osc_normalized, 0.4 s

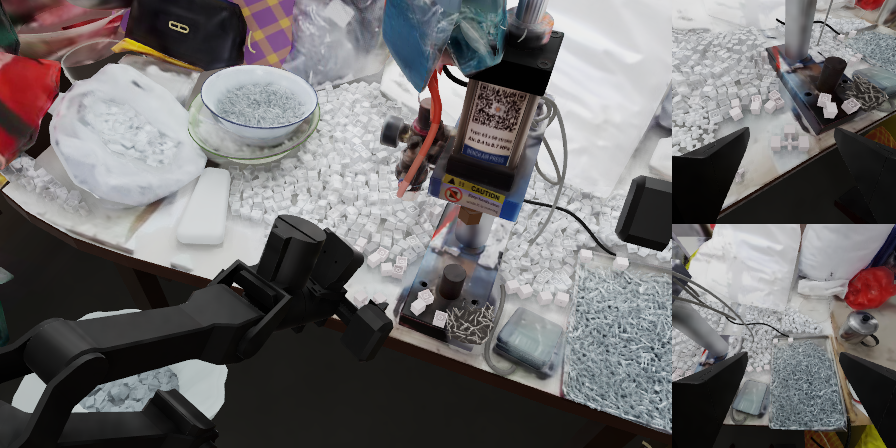R 350 -226 288, 77 0 -64, 0 -100 0, 86. L 286 111 82, 72 -39 -58, -47 -88 1, 80. Camera -113 -6 712, 60 23 -77, 36 -93 0

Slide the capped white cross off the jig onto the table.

done
